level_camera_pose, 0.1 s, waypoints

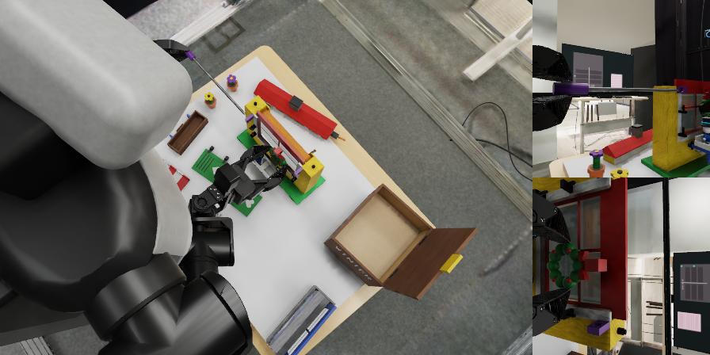R 29 1000 310, 72 34 61, 64 0 -77, 57. L -213 951 588, 100 0 1, 0 100 0, 15. Camera 1142, 0 97 25, 100 0 0
R507750327572534561564500423057 L447738397600500501500600500015

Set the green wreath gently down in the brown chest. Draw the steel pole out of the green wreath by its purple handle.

R504748323572534561565500424052 L447735396600505499495600493000
